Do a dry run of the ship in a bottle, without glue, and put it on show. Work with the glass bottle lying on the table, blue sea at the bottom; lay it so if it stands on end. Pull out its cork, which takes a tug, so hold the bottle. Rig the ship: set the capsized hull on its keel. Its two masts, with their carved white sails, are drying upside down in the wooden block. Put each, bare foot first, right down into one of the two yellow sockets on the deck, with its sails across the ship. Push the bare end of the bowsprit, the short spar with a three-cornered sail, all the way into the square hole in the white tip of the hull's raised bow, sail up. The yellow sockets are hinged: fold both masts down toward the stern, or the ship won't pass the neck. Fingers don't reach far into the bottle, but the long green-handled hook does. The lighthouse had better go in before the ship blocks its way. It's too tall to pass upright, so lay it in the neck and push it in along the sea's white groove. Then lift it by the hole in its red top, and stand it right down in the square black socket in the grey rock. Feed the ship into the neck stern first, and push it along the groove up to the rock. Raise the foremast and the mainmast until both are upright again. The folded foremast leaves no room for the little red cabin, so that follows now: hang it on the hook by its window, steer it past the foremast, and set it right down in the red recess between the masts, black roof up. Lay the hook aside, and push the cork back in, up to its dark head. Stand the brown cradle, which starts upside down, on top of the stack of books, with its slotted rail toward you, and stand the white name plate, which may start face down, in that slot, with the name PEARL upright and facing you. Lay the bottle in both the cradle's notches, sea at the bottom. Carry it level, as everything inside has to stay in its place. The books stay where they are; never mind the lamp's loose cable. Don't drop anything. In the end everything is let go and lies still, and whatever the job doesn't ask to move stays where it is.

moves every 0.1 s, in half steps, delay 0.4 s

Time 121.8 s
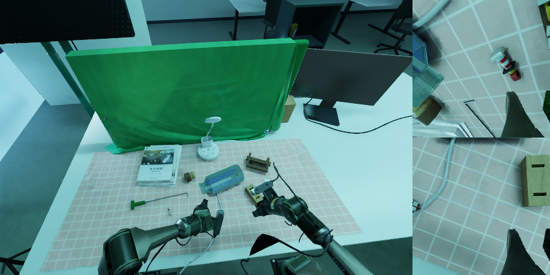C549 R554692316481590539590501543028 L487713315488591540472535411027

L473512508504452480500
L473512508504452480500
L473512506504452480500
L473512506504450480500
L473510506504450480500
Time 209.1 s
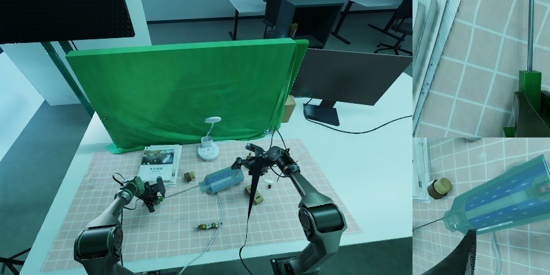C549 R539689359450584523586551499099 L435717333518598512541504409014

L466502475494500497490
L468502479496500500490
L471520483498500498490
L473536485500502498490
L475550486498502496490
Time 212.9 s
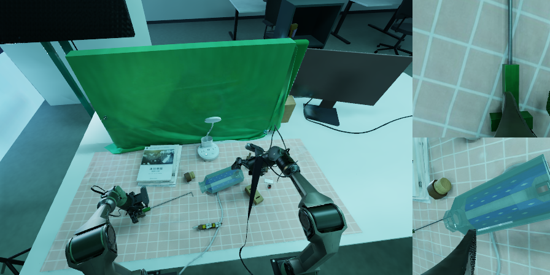C549 R539689359450584523586551499099 L419721323521597508542498409034

L495496506
L495496506
L495496506
L498496504
hold
hold
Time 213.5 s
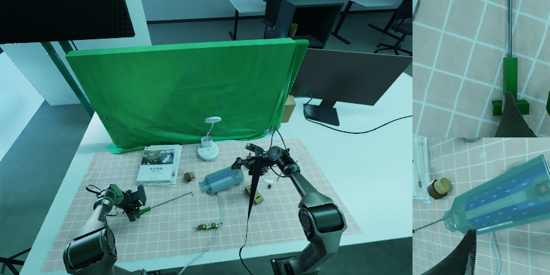C549 R539689359450584523586551499099 L417717323520597510542500409034

hold
hold
L533476507500504500512
L569452514500508502512
L591450514500510502507
L594464507498510500500
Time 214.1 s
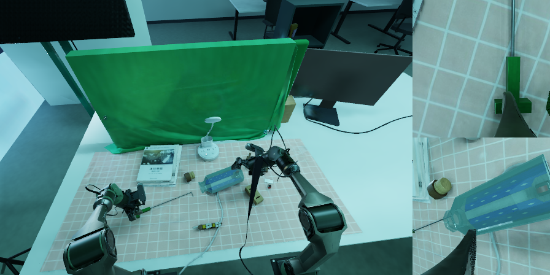C549 R539689359450584523586551499099 L417717324520597510543501410034

L584480502498508500500
L584490500498508500500
L586494502500508500500
L584498502502508500500
L585500498502506500500
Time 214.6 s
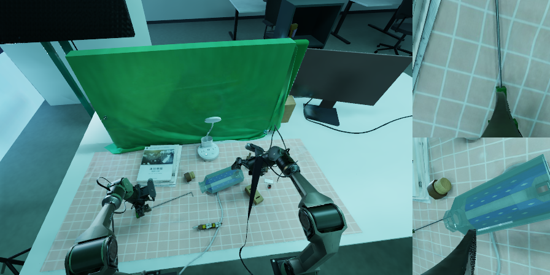C549 R539689359450584523586551499099 L430709326519598509538501407046

L585502496502506500500
L583504496504506500500
L581504487504506498500
L582506479504508498500
L579506475502508498500
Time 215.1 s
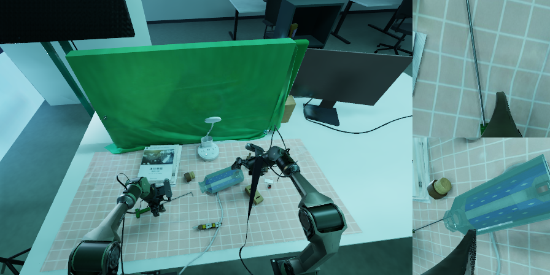C549 R539689359450584523586551499099 L447708325520598506532499405046

L577510467502508498500
L578512463502506498500
L576514463502506496500
L574520461502506496500
L572524460502506496500
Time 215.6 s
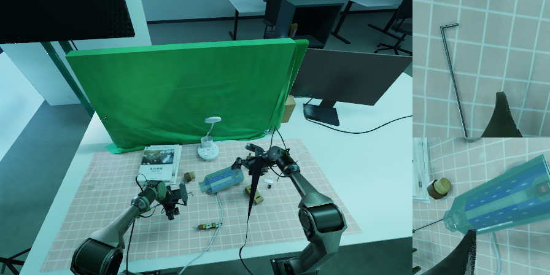C549 R539689359450584523586551499099 L464708321521598506526500404046

L568526464502506496500
L549524474
L536530479
L528536478500504500500
L526538478
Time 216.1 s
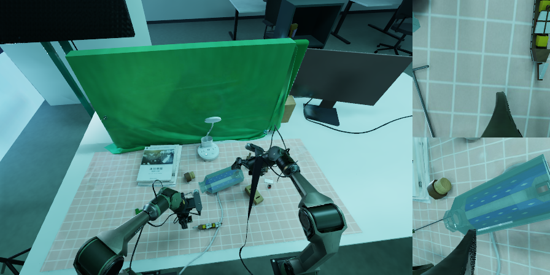C549 R539689359450584523586551499099 L479710313523597506521501402046

L524536480
L520530484
L515528485
L513526487500502500500
L513526487
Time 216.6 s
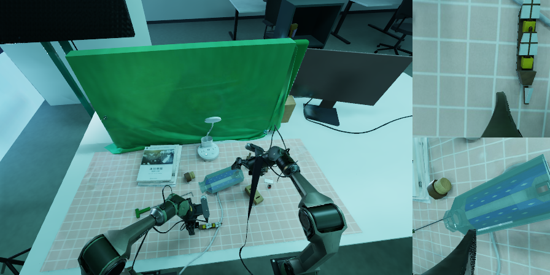C549 R539689359450584523586551499099 L486713309524597506519502402046

L513526487
L513524489
L509522491
L505518494
L503516494
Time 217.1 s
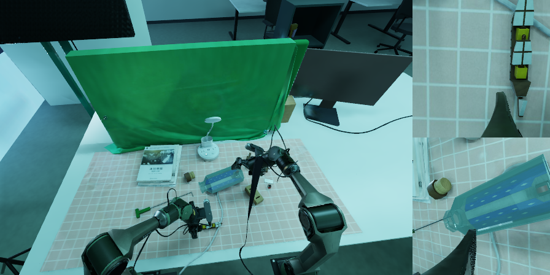C549 R539689359450584523586551499099 L489716306524597506518502402046

L502516496
L502516496
L500514496
L500512496
L500506498
hold
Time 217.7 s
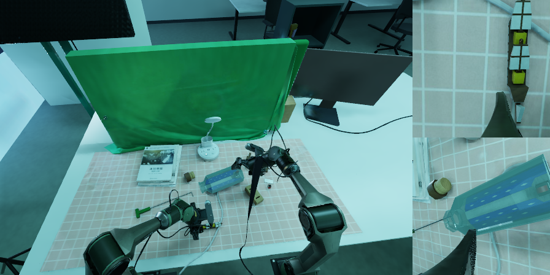C549 R539689359450584523586551499099 L490717306525597506518502402046

hold
hold
L504514500498502500500
L508526501
L510534501498504500495
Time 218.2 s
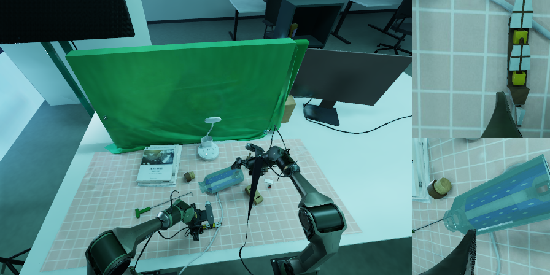C549 R539689359450584523586551499099 L490719305524597506518502402046

L512536501500502498495
L512536499500502498492
L512536499500502498494
L510524501498500498494
L506510501
hold
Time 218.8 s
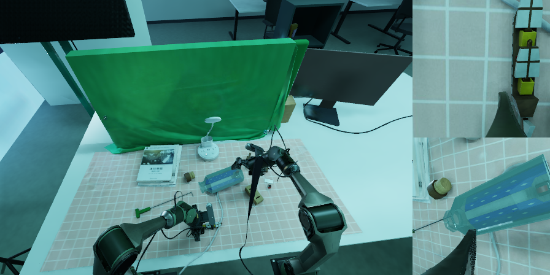C549 R539689359450584523586551499099 L491724305524597505517501401041

hold
hold
hold
hold
hold
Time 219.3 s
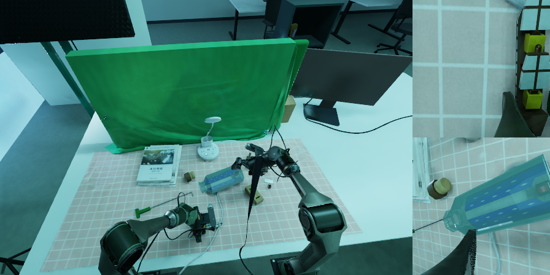C549 R539689359450584523586551499099 L492728305524597504517500401034

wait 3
L500500502502500500495
L500500500502500500495
L500500502500500500492
L498500500500500500492
L498500500500502500492
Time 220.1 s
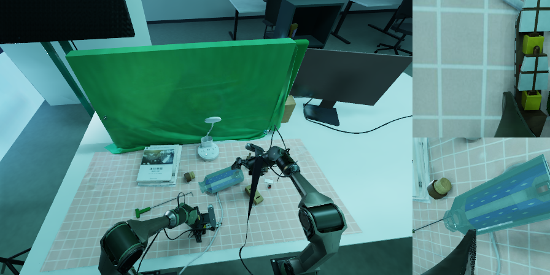C549 R539689359450584523586551499099 L492728305524597504516500401033

L500500500500502500492
L500500500500500500492
L500500498500500500495
L500500498500500500495
L500500500500500500506
